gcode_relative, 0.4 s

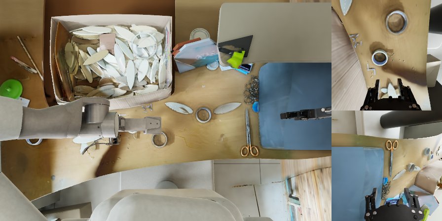R 285 -387 126, 1 58 -81, -4 81 58, 68. L 245 157 76, 0 0 -100, -100 -3 0, 43. Camera 152 1 988, 17 0 -98, 0 -100 0

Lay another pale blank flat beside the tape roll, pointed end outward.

T1 G91 G1 X0.0 Y0.0 Z0.0 A0.0 B0.0 C0.0 S70.0
T2 G91 G1 X-3.5 Y18.8 Z-3.9 A-0.1 B-0.2 C1.7 S43.8
